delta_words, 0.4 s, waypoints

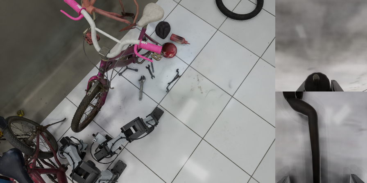R -255 1401 -21, -38 87 31, 59 -3 81, 52. L -413 1375 -157, -3 87 -48, 96 -11 -25, 19. Camera 1420, -1 97 23, 100 1 0

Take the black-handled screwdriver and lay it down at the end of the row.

R left 2 up 38 near 1 tipleft 1 open 1 L right 35 up 37 away 32 tipaway 10 ccw 8 tipleft 1 close 19
